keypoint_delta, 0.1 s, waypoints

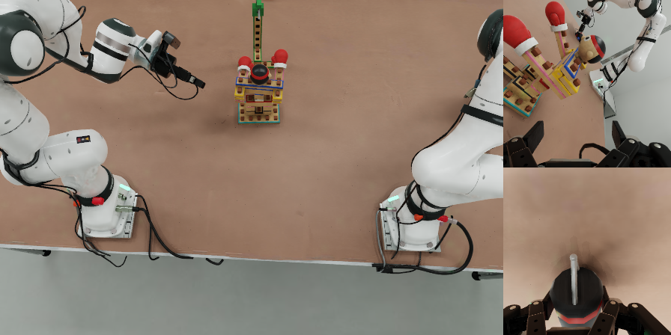R 876 1110 591, -24 86 -46, 96 15 -22, 61. L -164 917 639, 88 30 -38, 5 -84 -54, 89. Camera 1138, -1 93 36, 100 1 0

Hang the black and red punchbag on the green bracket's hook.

R500498502539506491461494509 L501500500499503503499495499
